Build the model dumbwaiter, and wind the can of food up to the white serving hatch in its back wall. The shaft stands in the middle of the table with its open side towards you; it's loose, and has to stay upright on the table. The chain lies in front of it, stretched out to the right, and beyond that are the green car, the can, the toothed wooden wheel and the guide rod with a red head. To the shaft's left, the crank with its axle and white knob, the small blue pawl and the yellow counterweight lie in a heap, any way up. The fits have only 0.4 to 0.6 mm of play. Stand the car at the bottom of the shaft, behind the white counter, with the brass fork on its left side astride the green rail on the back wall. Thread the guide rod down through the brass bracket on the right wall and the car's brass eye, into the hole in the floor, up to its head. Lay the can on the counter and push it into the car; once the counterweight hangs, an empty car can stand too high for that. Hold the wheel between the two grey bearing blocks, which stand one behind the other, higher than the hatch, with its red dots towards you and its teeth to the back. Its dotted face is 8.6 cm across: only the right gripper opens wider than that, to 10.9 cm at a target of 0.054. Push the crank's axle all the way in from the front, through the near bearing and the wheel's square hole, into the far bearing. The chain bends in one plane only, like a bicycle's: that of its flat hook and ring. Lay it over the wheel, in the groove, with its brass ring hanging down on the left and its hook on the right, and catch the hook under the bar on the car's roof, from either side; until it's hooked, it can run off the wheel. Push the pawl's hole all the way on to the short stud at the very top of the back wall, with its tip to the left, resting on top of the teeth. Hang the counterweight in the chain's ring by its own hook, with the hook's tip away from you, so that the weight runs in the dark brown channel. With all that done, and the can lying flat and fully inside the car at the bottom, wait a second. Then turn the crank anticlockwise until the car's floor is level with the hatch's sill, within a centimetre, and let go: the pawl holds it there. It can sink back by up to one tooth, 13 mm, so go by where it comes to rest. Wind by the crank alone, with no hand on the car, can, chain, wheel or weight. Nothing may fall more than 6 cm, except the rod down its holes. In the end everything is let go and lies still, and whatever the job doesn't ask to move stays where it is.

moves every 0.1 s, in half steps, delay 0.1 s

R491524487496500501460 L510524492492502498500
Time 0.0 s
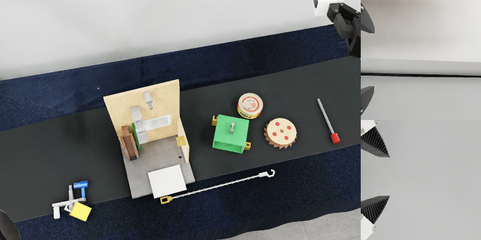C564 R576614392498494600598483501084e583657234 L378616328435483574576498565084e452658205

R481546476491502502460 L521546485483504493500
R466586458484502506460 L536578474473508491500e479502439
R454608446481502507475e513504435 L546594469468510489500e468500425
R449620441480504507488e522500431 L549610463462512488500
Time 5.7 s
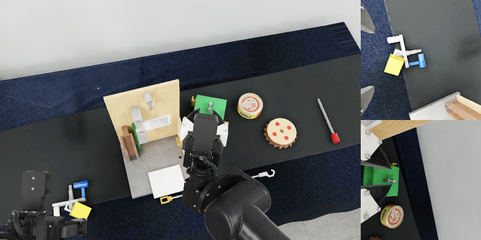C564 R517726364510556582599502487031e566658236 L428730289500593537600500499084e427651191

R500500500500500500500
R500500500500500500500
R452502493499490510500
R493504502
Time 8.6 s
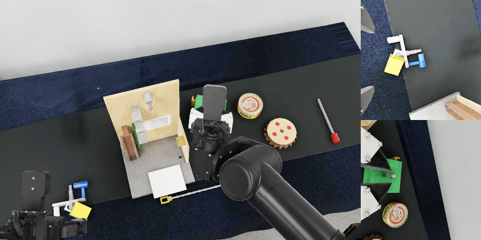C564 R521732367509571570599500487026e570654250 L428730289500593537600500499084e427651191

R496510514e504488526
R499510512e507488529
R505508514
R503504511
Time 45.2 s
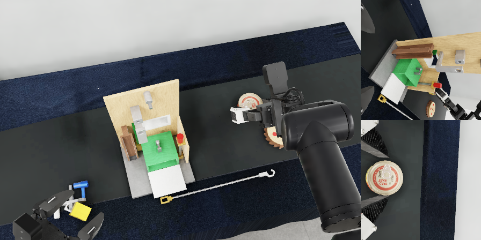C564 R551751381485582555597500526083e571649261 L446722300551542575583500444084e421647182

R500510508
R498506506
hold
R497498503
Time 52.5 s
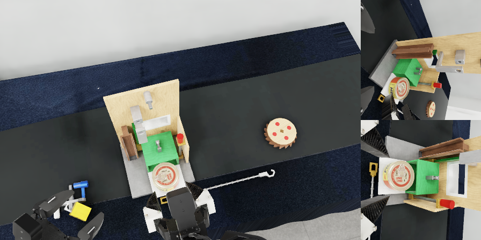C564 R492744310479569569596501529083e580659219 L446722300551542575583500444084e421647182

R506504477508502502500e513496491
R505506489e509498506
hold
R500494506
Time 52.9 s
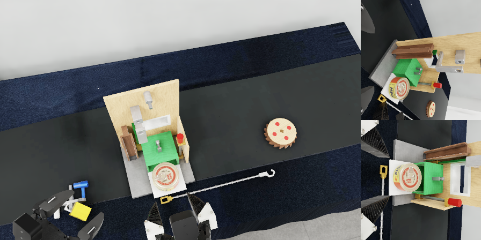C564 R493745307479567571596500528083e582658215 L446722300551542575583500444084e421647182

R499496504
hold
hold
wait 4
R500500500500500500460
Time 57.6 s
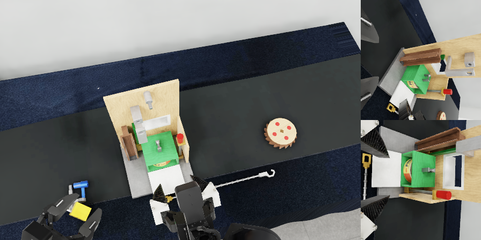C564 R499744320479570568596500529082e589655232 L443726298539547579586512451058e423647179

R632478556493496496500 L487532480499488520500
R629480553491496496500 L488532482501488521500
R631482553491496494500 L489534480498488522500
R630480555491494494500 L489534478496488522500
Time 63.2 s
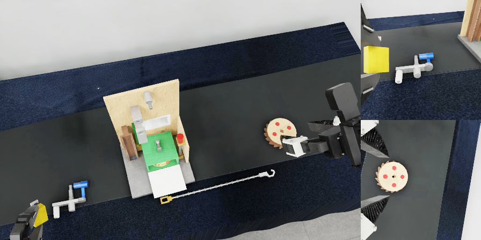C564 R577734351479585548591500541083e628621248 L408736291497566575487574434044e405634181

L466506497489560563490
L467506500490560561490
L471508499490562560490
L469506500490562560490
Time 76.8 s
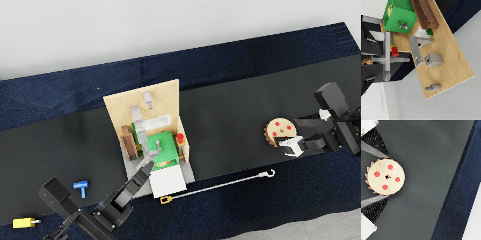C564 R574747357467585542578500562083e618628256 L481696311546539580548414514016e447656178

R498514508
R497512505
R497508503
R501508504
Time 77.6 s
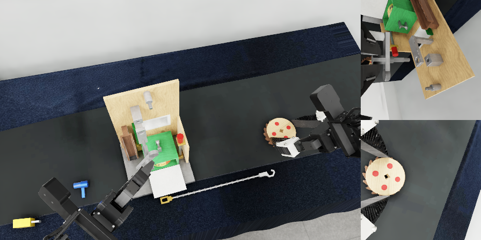C564 R573750359467585542579500562084e615631257 L481696311546539580548414514016e447656178

R501514498
R501516496
R502512494
R502510492
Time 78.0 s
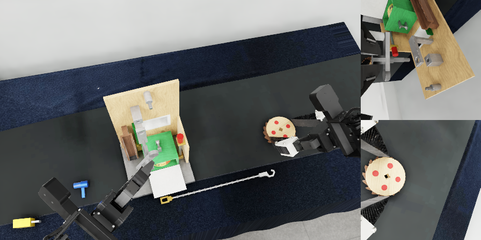C564 R573752360467584543579499562086e614632258 L481696311546539580548414514016e447656178

R502508492
R502508492
R502508492
R502508492
R502508492
R502508492
R502506494
R502506494
R501504496
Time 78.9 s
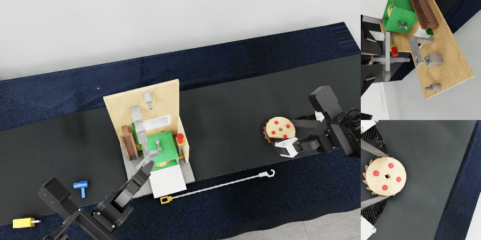C564 R573752359467584542579499562086e614632258 L481696311546539580548414514016e447656178

R501502496
R501502496
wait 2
R501492498500500500492
R501482498500500500492
R499464502502498501492
R497446512
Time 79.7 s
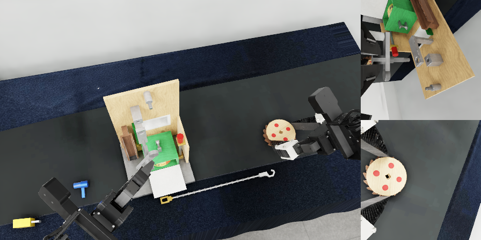C564 R573752355467586540578501563086e616630257 L481696311546539580548414514016e447656178

R471428517519480497490
R445422512533464494490
R425430495539454492490
R421436487543448487490
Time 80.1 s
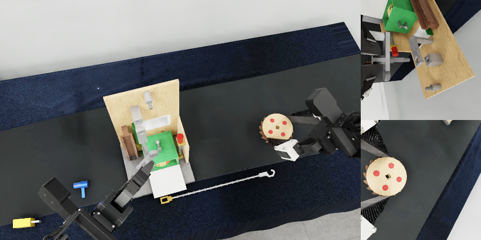C564 R565739356462580547562484577086e622625253 L481696311546539580548414514016e447656178

R415436486545448485490
R414432488547450486490
R413434485547452486490
R413434485548454484490
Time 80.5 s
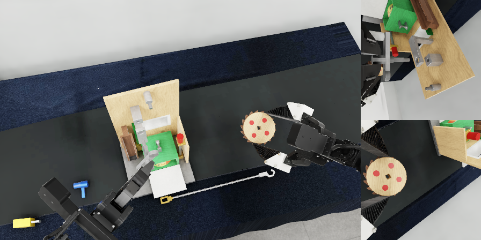C564 R551730352454570555532456584086e627622250 L481696311546539580548414514016e447656178

R413432485550456482490
R410430487552456483490
R410430487553458481490e498508493
R410428488555460479490e495512495
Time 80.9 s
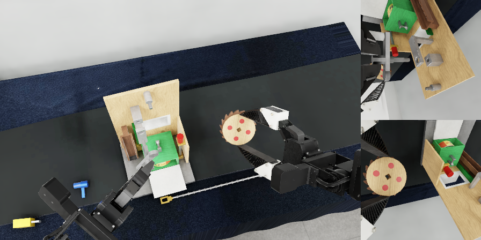C564 R533718348445556562493423563086e627622249 L481696311546539580548414514016e447656178

R407428486555464481490
R408432482555466481490
R407428484557468480490
R409428484558470478490
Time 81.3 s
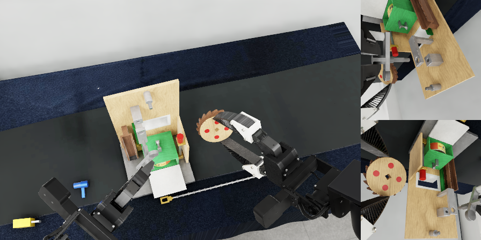C564 R519709344438542566470409529086e625625248 L481696311546539580548414514016e447656178

R405432483555472479490
R404436487553476481490
R417456501532486488490
R431474511514494495490
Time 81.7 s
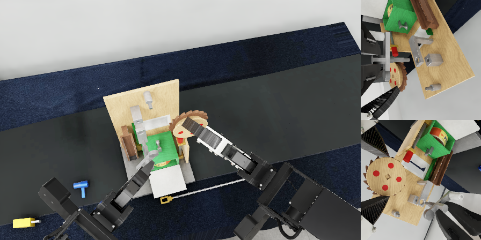C564 R501699340432528568453412489086e620631249 L481696311546539580548414514016e447656178

R450478518506498500490
R460480516
R480484513
R489484510
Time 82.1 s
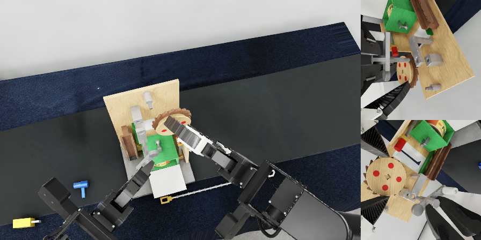C564 R493697342432527568452414486085e615635252 L481696311546539580548414514016e447656178

R494486507
R494484507
R494484507
R494484507
R497488505
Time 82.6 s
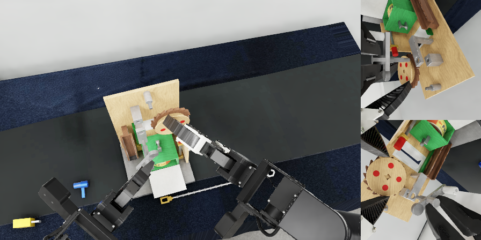C564 R492697342432527568452414486085e614635252 L481696311546539580548414514016e447656178

R497492503
R498496501
hold
hold
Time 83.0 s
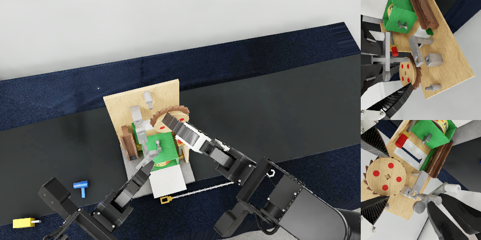C564 R492696343431526568452413485085e614635252 L481696311546539580548414514016e447656178

hold
R494496498499502502490
R490494497499504502490
R485498496
R486504492
R489506493
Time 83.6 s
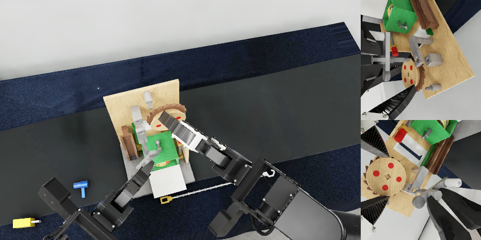C564 R490694343432525569453413485085e613636252 L481696311546539580548414514016e447656178

R493506496
R493506496
R495506497
R496504499
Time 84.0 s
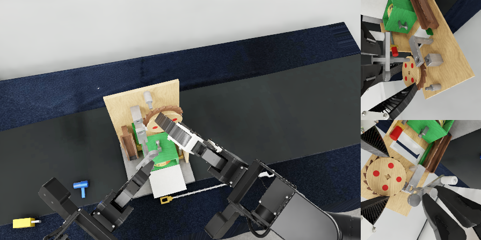C564 R488694342432525569453413486085e612637252 L481696311546539580548414514016e447656178

R496504501
R495504503
R495504503
R496504501
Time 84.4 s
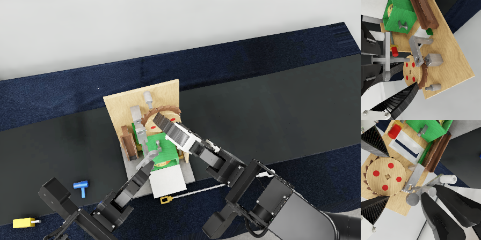C564 R487694342432525569453413486085e611638252 L481696311546539580548414514016e447656178

R494504498
R493504496
R491504496
R494504498
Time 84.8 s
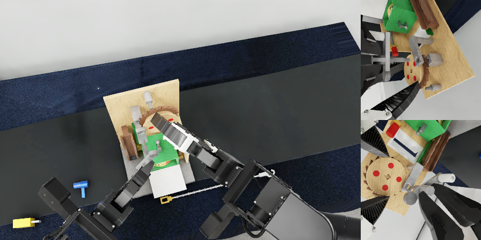C564 R486695342432526569453413486085e610638252 L481696311546539580548414514016e447656178

hold
hold
R502504501
R502504501
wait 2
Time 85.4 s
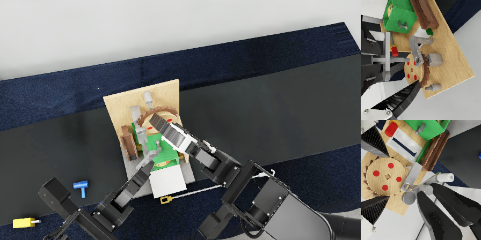C564 R485695342432526569453413486085e610639252 L481696311546539580548414514016e447656178

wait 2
R495500497
R487500494
R481498493
R481498495
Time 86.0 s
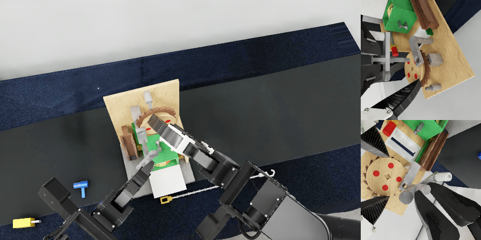C564 R484695341432526569453413486085e609640252 L481696311546539580548414514016e447656178

R479500494
R477500494
R477498494
R479498494
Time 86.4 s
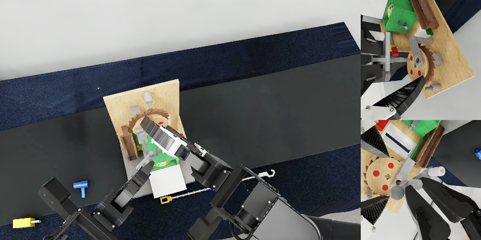C564 R479695340432526569453413486085e606642253 L481696311546539580548414514016e447656178

R485500496
R488500497
R488498497
R486498496
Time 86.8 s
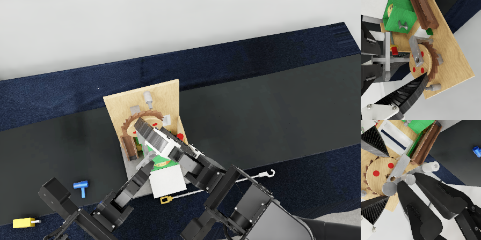C564 R476695339432526569453413486085e604643253 L481696311546539580548414514016e447656178

R488498497
R490500497
R492500498
R494498498
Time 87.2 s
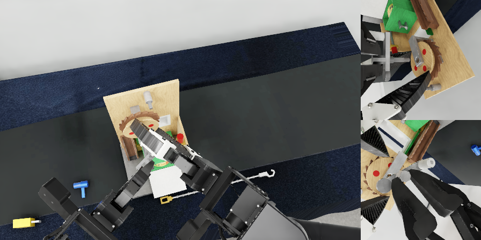C564 R474695339432526569453413486085e602644253 L481696311546539580548414514016e447656178

hold
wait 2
L498500506501500498490
L496498514499500496490
L495500517
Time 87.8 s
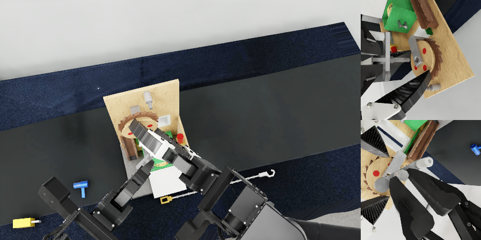C564 R474695338432526569453413486085e602644253 L481696312546538580547413514016e446656179

L493500519501500498490e468498518
L495500517e464496517
L498504516
L501502513
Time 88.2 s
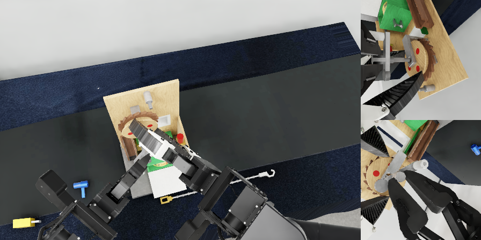C564 R474695338432526569453413486085e602644253 L480696316547538580546413514016e442656183

L497500512
L500500508
L500500508e481496509
L500500506e477496508
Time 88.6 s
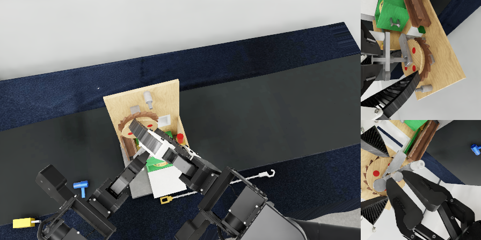C564 R474695338432526569453413486085e602644253 L480695318547537580546412514016e441656185

L498502506
L500502508
L497500510
L501500504
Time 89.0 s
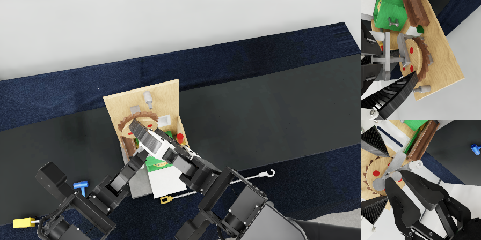C564 R474695338432526569453413486085e602644253 L479696320547538580547413514016e439656186

hold
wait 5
R500500500500500500509 L499500504
L498500508
L497500510
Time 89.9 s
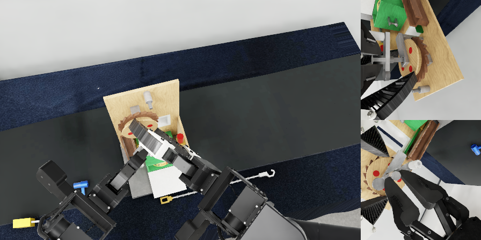C564 R474695338432526569453413486086e602644253 L479696321547538580546413514016e439656187

L498500508
L498500508
L500498508
L499498510e485496510
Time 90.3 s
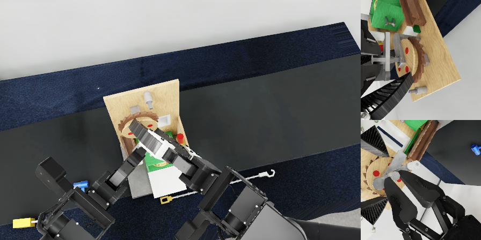C564 R474695339432526569452413486086e602644253 L478696322547538580546413514016e439656189

L497498512e483496510
L498500506
hold
hold
